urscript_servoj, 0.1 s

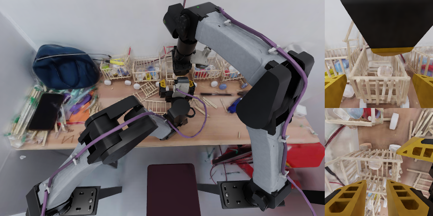R joints 29 134 131 -73 9 116, 457 -88 121, 28 -1 -96, -96 -3 -28, 25. L joints -56 147 81 73 -57 7, 425 -76 76, 100 2 6, 2 -100 -2, 93. Camera 48 9 540, 47 -4 -88, -3 -100 3
servoj([0.5018, 2.3350, 2.2831, -1.2779, 0.1484, 2.0242]) # right
rq_move(188) # right
servoj([-0.9817, 2.5663, 1.4124, 1.2737, -1.0032, 0.1168]) # left
rq_move(1) # left

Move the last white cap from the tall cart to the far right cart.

rq_move(189) # right
servoj([-0.9832, 2.5651, 1.4089, 1.2598, -1.0056, 0.1043]) # left
rq_move(16) # left
